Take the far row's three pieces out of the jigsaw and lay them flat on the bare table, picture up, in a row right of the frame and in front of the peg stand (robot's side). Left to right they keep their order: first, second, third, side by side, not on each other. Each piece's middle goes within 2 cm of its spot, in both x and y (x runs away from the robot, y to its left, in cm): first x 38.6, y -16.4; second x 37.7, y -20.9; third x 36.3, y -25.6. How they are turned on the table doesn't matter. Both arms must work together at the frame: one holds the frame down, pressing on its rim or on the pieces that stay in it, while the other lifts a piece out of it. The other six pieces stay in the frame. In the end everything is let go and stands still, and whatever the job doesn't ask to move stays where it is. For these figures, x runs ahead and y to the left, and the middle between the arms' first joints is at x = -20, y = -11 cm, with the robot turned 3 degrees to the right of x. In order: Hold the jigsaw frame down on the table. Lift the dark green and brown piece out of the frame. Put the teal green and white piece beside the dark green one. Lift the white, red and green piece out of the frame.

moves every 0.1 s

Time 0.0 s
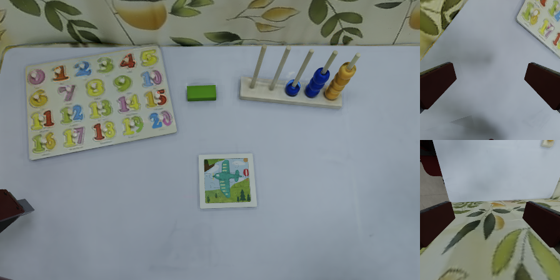C570 R623588266498600500497500600092e574572252 L419647264499595531575480563092e454646228

R500501501499498500500e499499499
R499501506497491500500e497496497
R497505512495482500500e493493494
R493509518493473501500e488490491
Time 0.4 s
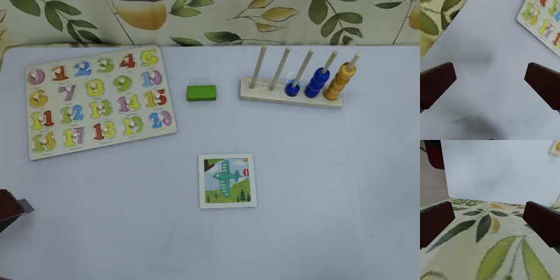C570 R622591269498600493479506598092e571570250 L419647264499595531575480563092e454646228

R486514523492466502500e486488488
R477520528493460504500e483487486
R465526532493454507500e481485483
R451531533494450509500e480484481
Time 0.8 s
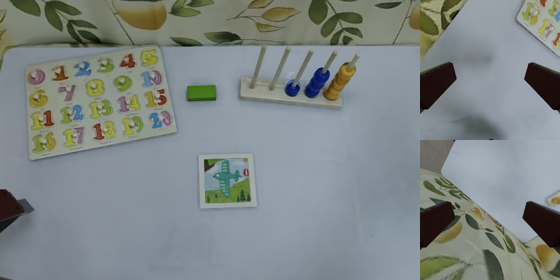C570 R609602281499598480424512564092e564565244 L419647264499595531575480563092e454646228

R436533531496449511500e480485479
R422533526499449514500e480485478
R414529520501450515500e481486478
R409525510501454515500e483488479
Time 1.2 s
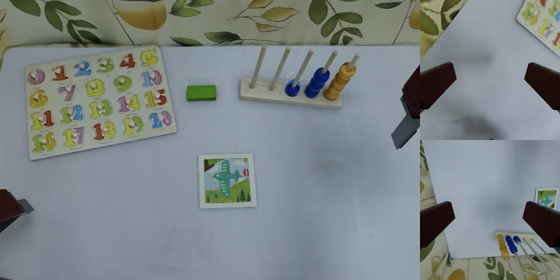C570 R574617290495597476400494493092e556559234 L419647264499595531575480563092e454646228

R413518502503460514500e485489481
R423512496503467513500e488491483
R441506495502476510500e492493489
R466502496502486506500e496496494
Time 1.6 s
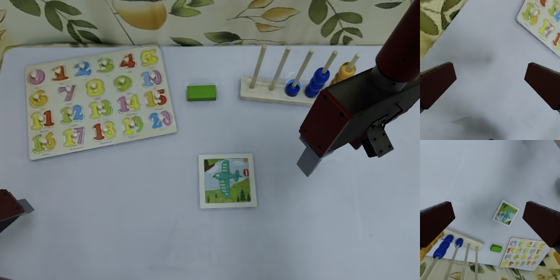C570 R544623286489596475416478451092e551556227 L419647264499595531575480563092e454646228

R488499499501494502500e498498497
R499498501
R501498502
R501498502
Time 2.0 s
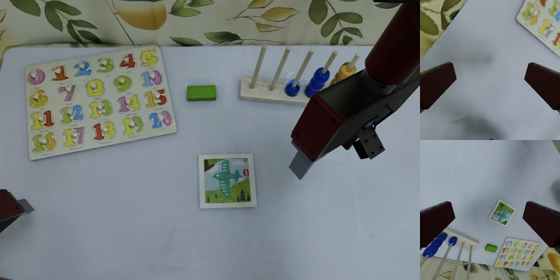C570 R542623286489596475418477448092e551555227 L419647264499595531575480563092e454646228

R501498501
R501498501
R500498501
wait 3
R499502501501499501500e500500500
R495509503502495502500e499500499
R490517506504490504500e500501500
R485524508505485506500e499502500
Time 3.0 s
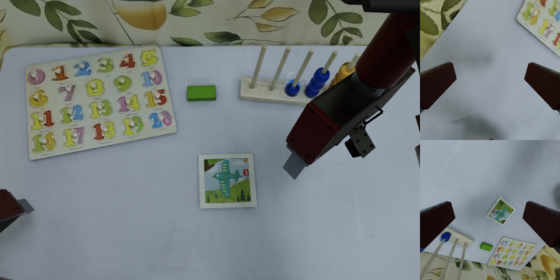C570 R539627288487597478426476438092e551555226 L419647264499595531575480563092e454646228

R481529509507482507500e499502500
R476532509508479508500e498501499
R471532508509477509500e499501499
R468531508511476509500e498500498
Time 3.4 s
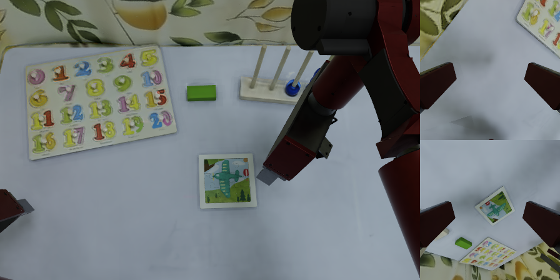C570 R528641292480597485455478414092e550556226 L419647264499595531575480563092e454646228

R467529507512476509500e498500498
R466525506512477508500e498500498
R466520505512479507500e498500499
R468516504511482507500e499499499
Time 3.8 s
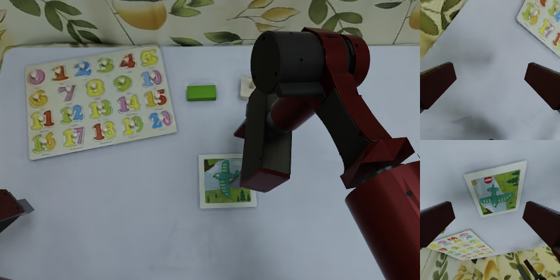C570 R515651293472596493486489402092e549556225 L419647264499595531575480563092e454646228

R473512503509485506500e500499500
R479507502507489504500e500500500
R488503502504494502500e499499499
R496501501e500500500
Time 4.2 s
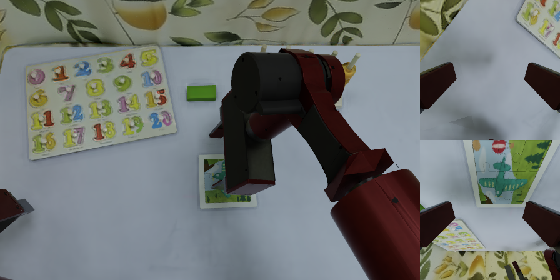C570 R505654294467594498504499400092e549556226 L419647264499595531575480563092e454646228

hold
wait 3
L502500501500499499500e502499500
L507501505498496496500e507495502
L514503510496492491500e514490504
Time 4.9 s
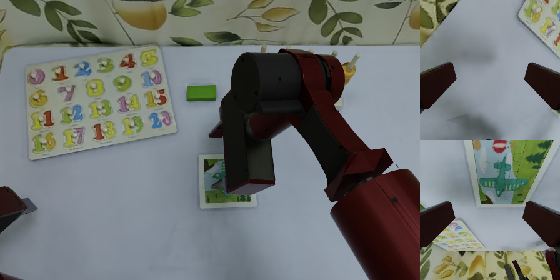C570 R505654294467594498504499400092e549556226 L422648265502596528571478567092e456645229

L522505514495489487500e521486504
L530506517494486484500e526482504
L538508518491485482500e530478503
L547508518489485480500e533475503
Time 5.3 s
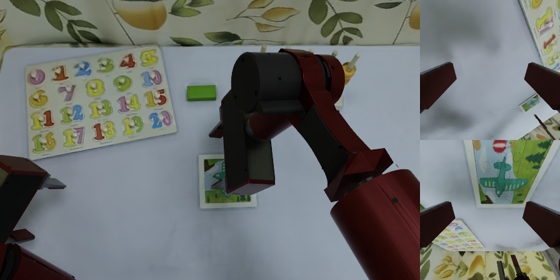C570 R505654294467594498504499400092e549556226 L435652273522595520547471584092e467636231

L555508517488486479500e534472501
L563507515486488478500e534470499
L568505511484489478500e533470497
L570502506483490480500e531470495
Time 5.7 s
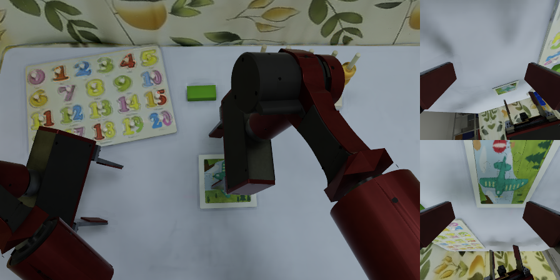C570 R505654294467594498504499400092e549556226 L463655279550587508520480596092e482624231

L570500502483493482500e529472493
L566497498485495484500e525475492
L556495496488496487500e520480492
L542495495490498491500e514485494
